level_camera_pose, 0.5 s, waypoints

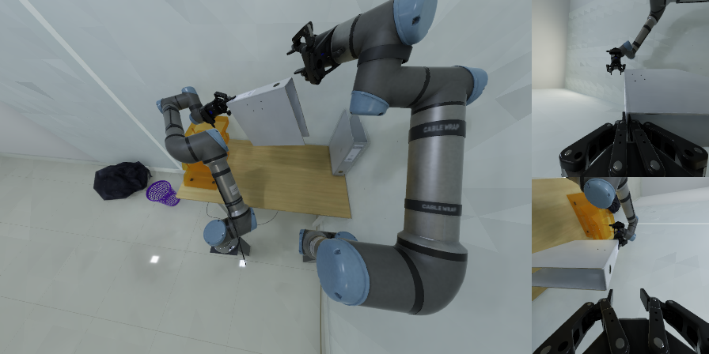R 82 233 579, -54 46 70, -46 -86 22, 56. L -180 437 729, 88 -46 -14, 43 88 -20, 4. Camera 963, -4 86 52, 100 4 0
R520558395446546570454414522056 L455609432588454486543588480004

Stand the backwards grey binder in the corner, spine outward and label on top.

R554541381502528596453416526043 L488606422594511468491599508000
